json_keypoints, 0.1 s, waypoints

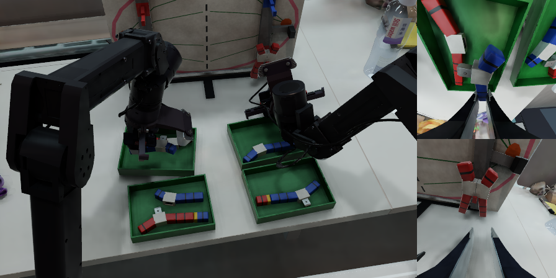R 481 -141 48, 94 -10 -33, -1 -97 25, 28. L 353 186 57, -2 25 -97, -100 4 3, 16. Camera -148 109 715, 60 -8 -79, -14 -99 0
{"right": {"points": [368.1, -129.3, 88.5, 480.9, -117.7, 42.5, 480.2, -164.5, 54.3]}, "left": {"points": [355.9, 156.0, 173.3, 335.2, 186.7, 57.7, 370.9, 185.2, 56.5]}}

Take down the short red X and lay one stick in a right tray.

{"right": {"points": [370.6, -129.9, 92.0, 484.2, -118.1, 47.7, 482.9, -166.3, 59.3]}, "left": {"points": [356.1, 158.3, 175.5, 345.4, 197.1, 62.0, 365.4, 195.9, 61.5]}}
